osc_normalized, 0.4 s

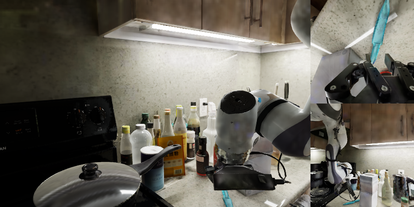R 498 -33 53, 33 -40 -85, 69 72 -7, 36. Camera 140 489 396, 81 -57 -13, -58 -82 -3

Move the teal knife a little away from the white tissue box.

[0.044, -0.052, -0.099, -0.004, -0.002, -0.010, 0.19]
